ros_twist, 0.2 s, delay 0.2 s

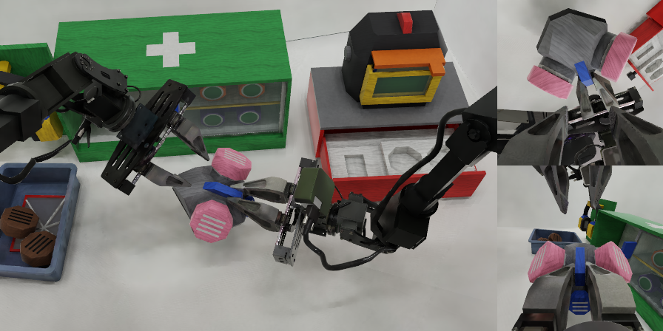R 292 47 151, 39 92 -11, 91 -36 18, 12. L 296 103 223, -6 -56 -83, 69 -62 37, 36. Camera -104 59 826, 55 -4 -83, -7 -100 0

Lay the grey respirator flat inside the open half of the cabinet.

right_twist: {linear: {x: -0.004, y: -0.001, z: -0.001}, angular: {x: -0.03, y: -0.02, z: 0.02}}
right_gripper: {position: 0.000}
left_twist: {linear: {x: 0.003, y: 0.015, z: -0.001}, angular: {x: -0.10, y: 0.40, z: 0.67}}
left_gripper: {position: 0.033}
